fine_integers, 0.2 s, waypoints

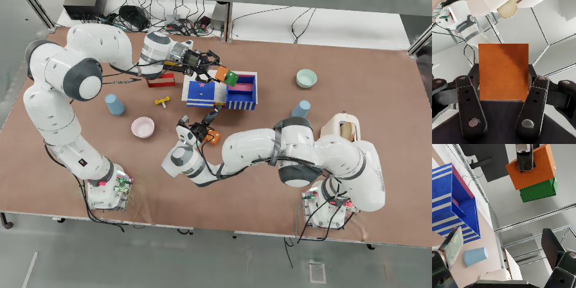R 280 19 277, 86 -51 7, -22 -24 95, 85. L 404 13 353, -34 -93 -15, 79 -36 49, 54. Camera -292 -4 1190, 40 2 -92, 8 -100 2
28029,1911,27740,14982,5540,10780,8492,40409,1296,35318,17194,6328,-10176,5427

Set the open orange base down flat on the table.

30263,199,30932,11554,8829,11184,8496,40688,1451,35208,17120,6327,-10283,1482
